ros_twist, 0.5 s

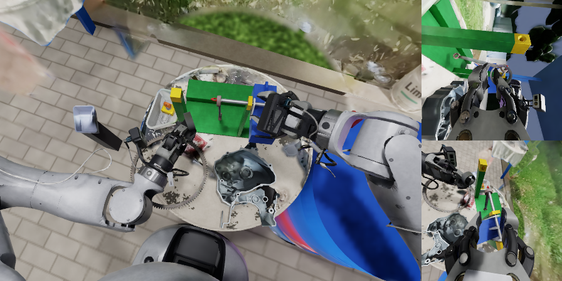R 480 -43 302, 27 84 -48, 93 -8 37, 41. L 428 119 201, 97 -22 -9, 10 5 99, 7. Camera 233 -4 805, 27 8 -96, 28 -96 0

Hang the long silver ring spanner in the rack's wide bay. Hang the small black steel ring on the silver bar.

right_twist: {linear: {x: 0.003, y: -0.145, z: -0.010}, angular: {x: 0.26, y: 0.03, z: -0.40}}
right_gripper: {position: 0.041}
left_twist: {linear: {x: 0.032, y: -0.030, z: 0.026}, angular: {x: -0.02, y: 0.22, z: 0.10}}
left_gripper: {position: 0.000}
